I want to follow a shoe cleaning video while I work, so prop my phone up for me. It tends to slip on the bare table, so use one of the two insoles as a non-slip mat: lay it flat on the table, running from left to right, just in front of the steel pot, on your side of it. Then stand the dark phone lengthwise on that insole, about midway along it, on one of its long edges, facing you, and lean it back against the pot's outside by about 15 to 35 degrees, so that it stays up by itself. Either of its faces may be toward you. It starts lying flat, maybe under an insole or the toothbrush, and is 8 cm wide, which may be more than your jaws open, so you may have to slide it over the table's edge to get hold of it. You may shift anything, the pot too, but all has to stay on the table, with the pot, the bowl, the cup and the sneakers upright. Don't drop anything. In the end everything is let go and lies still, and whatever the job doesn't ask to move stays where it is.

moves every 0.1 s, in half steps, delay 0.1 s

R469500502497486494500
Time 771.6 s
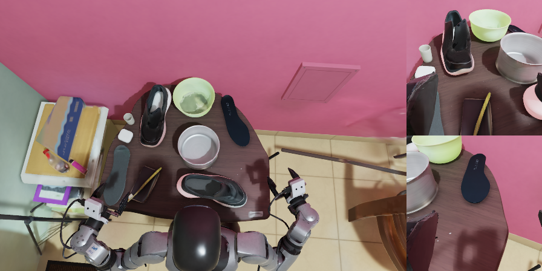C571 R566739300463531587593507537080e561741225 L427717283537526589593494463080e427736224

R439498504493472489500
R445498503493476489500
R439498504493474491500
R429498504491470489500
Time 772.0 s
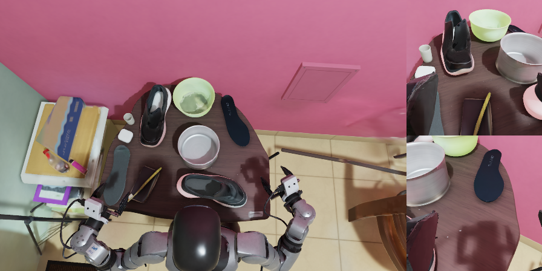C571 R559739300455536582588503547080e563740226 L427717283537526589593494463080e427736224

R443498504493474491500
R439500502493474491500
R431500503491470491500
R443498502493476491500
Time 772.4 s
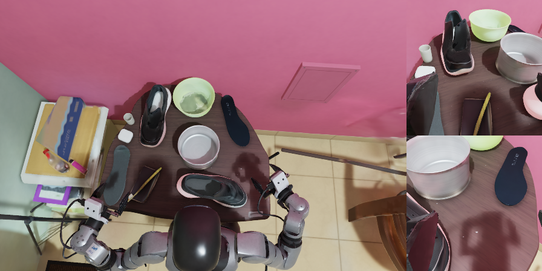C571 R548738301445543572579500561080e566738229 L427717283537526589593494463080e427736224

R441502500491474491500
R433504501491470489500
R419502503490462484500
R417508499488462486500
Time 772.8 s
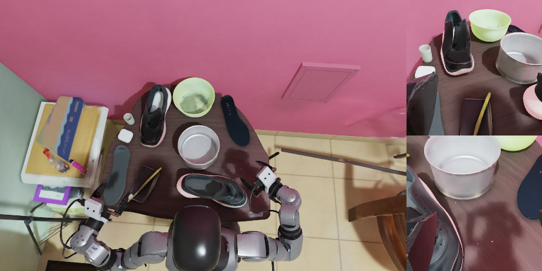C571 R537738302436550559566496575080e569735237 L427717283537526589593494463080e427736224

R420514495486462486500
R420518493484462486500
R424524492484462484500e505466569
R429528490484464484500e499466566
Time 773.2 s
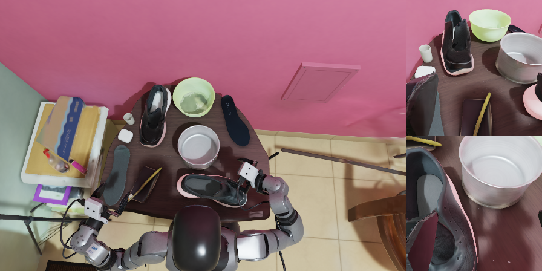C571 R522738302429559539546495589080e571731250 L427717283537526589593494463080e427736224

R455522490487476490500
R459520490491478493500
R465518493493480491500
R460514497495478489500
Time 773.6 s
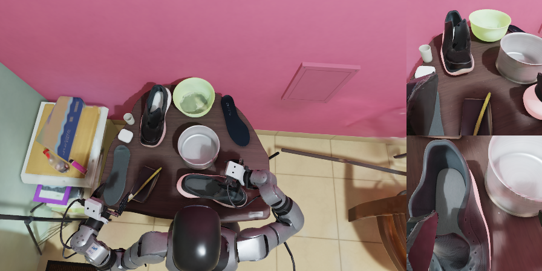C571 R513742299428566522529499596080e571727258 L427717283537526589593494463080e427736224

R476510501497488494500
R482510501497490495500
R484508502497490495500
R479504503499488496500
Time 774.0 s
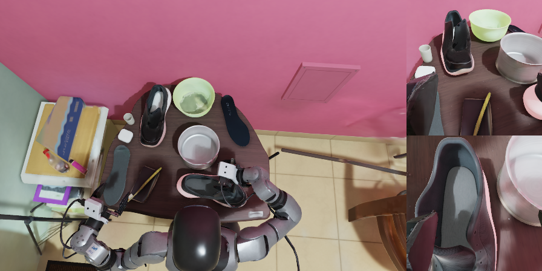C571 R509745298430570513520501598080e569725263 L427717283537526589593494463080e427736224

R481504503501490496500
R483502504501492496500
R483500504501492496500
R483500504501492496500
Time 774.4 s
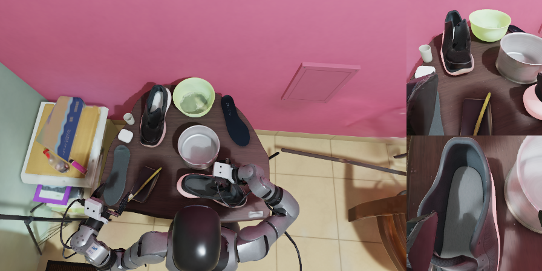C571 R505746298431572507513502599080e567725267 L427717283537526589593494463080e427736224

R489500505
R495498507
R497494510
R497492510
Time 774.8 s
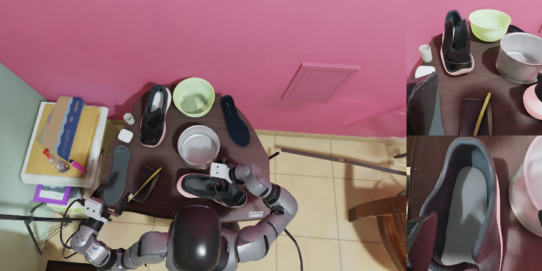C571 R504747297432573504510503599080e566724268 L427717283537526589593494463080e427736224

R497492510
R499492510
R499494508
R499496504
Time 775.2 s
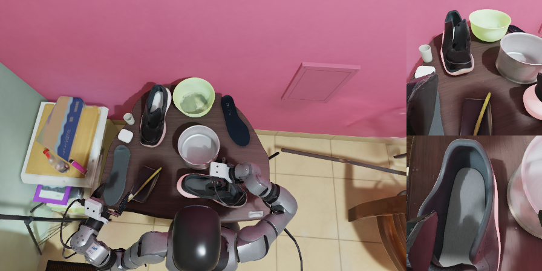C571 R504747298432573505510502599080e566724269 L427717283537526589593494463080e427736224

R500496502
R500496502
hold
hold
hold
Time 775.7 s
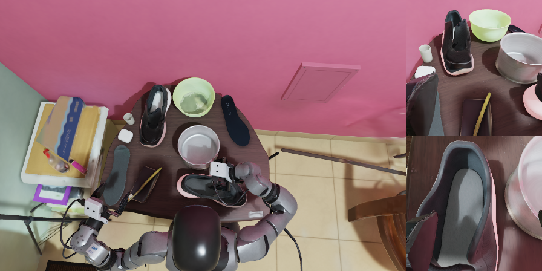C571 R504746298432573506510502599080e566724269 L427717283537526589593494463080e427736224

hold
R498506500500500498487
R496512501503502494487
R494518501505504493492
R496520501505504491500
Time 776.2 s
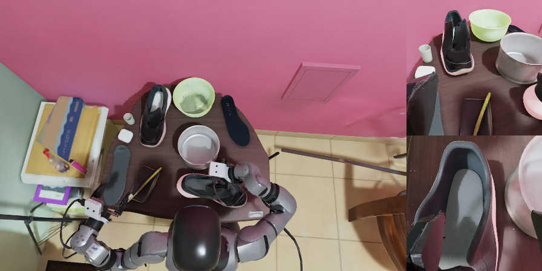C571 R503747298433574507511501599068e565724269 L427717283537526589593494463080e427736224

R498518502505504493500
R498518502505504491487
R496518501505504491487
R496520501505506491493
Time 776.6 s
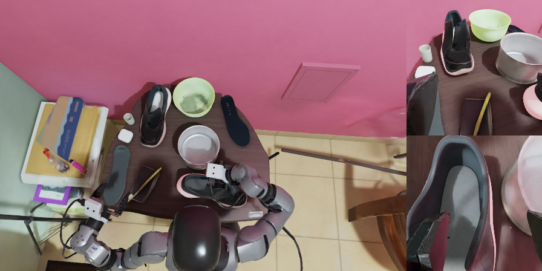C571 R502749299436576511513497599059e564725270 L427717283537526589593494463080e427736224

R495520503505506491500
R496518501505504493500
R498518502503504492487e497494506
R496518501503502494487e499494506
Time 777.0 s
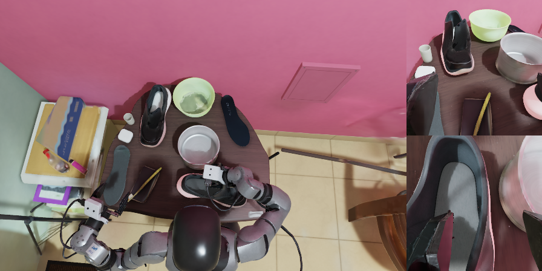C571 R501752299440578516516492598052e561727271 L427717283537526589593494463080e427736224

R492520497499502494493
R492520499
R492520499501502496500
R496520501503502494500
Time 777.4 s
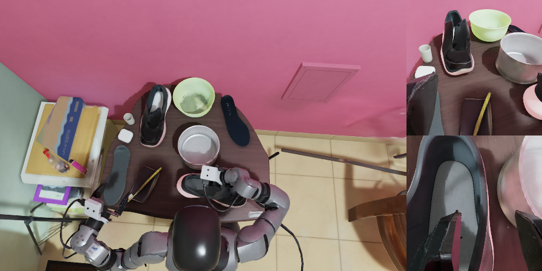C571 R500754300442579518517491598042e560727272 L427717283537526589593494463080e427736224

R494520501503502494500
R496522501503502494500
R496516501e499494504
R498518502e501492504
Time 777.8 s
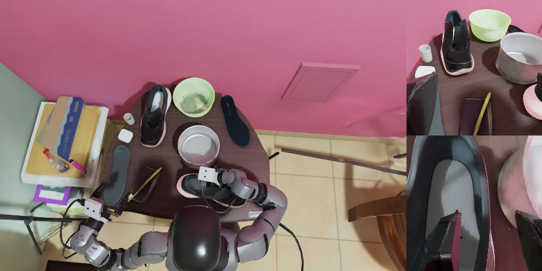C571 R499757300444580520518488598042e559728273 L427717283537526589593494463080e427736224

R494518497
R490518499
R490518499
R490518501
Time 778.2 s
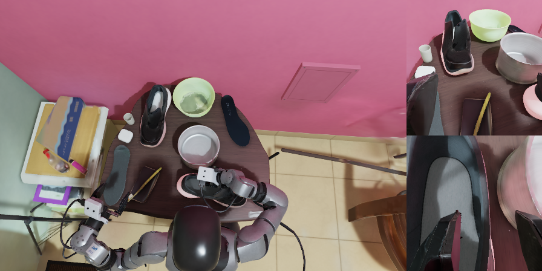C571 R498760300444581520518488598042e559727273 L427717283537526589593494463080e427736224

R492518503
R492520503
R492520501500502498500
R500500500500500500500
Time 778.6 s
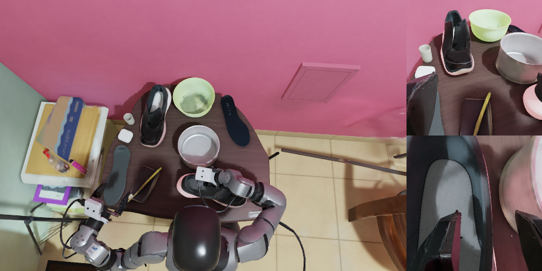C571 R496762301444581520518488598042e558728273 L427717283537526589593494463080e427736224

R500500500
R499500496
R499502496
R499502496
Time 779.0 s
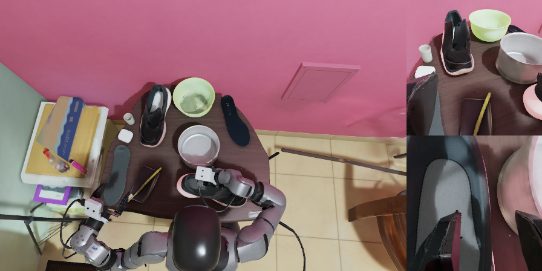C571 R496761301445581520518488598042e558728274 L427717283537526589593494463080e427736224

R488506498494496497500
R478510499493494493500
R476512499491494491500
R481514493493494493500
R485516492493494495491
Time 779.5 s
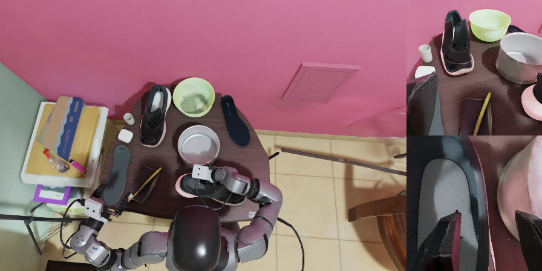C571 R494762302448584518516489598042e555727277 L427717283537526589593494463080e427736224

R481518493492494497491
R477520493492494497495
R473522492494494499500
R500500500500500500500
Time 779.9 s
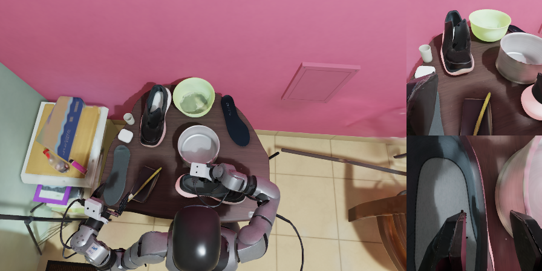C571 R494762303450585515515491598034e553725279 L427717283537526589593494463080e427736224

R500500500500500500500
R519494509
hold
hold
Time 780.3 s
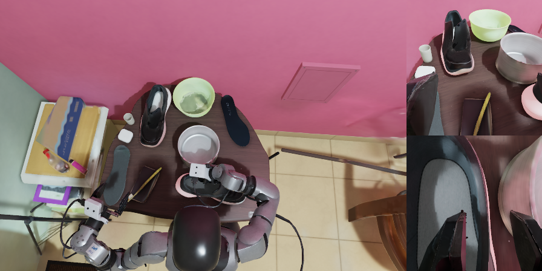C571 R493763303450586515514491599034e552726279 L427717283537526589593494463080e427736224

R495500495496496497479
R489500494495494493479
R486502496493494491500
R488504496493494489510
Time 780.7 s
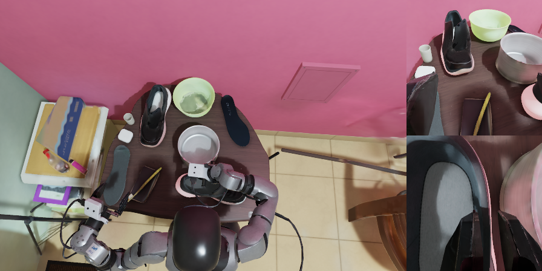C571 R492762303451586513512492599014e551725280 L427717283537526589593494463080e427736224

R492510497495496491520
R492514497497496494516
R494518497497498495506
R492516501
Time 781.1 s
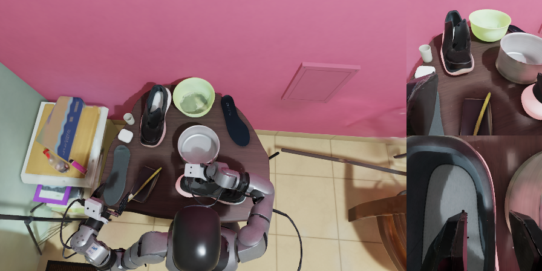C571 R490764302455589509509495599033e547724282 L427717283537526589593494463080e427736224

R492514503498498498500e493490507
R494510503e497486508
R498506500
R498504498
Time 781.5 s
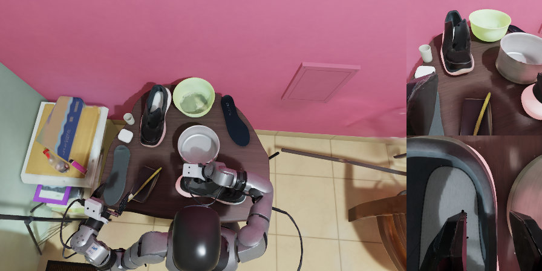C571 R489766302456589508508496600033e546723283 L427717283537526589593494463080e427736224

hold
hold
hold
R502498502502500498491
R502498502502500498491
